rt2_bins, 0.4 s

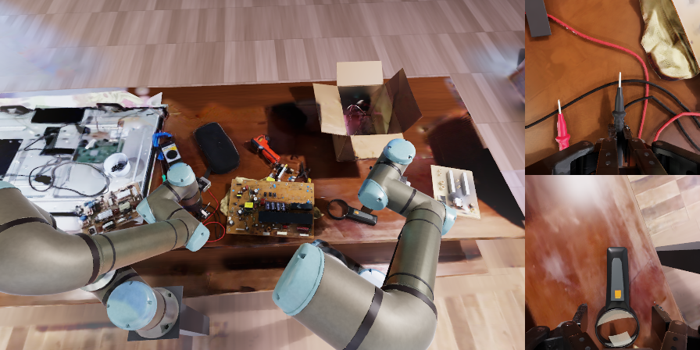R 310 -406 136, 0 -1 -100, -92 39 0, 69. L 335 208 22, -1 1 -100, -60 -80 0, 9. Camera -117 -25 1084, 50 -2 -86, -5 -100 -1

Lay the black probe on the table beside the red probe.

0 128 128 128 128 128 128 52 128 128 127 128 128 128 255
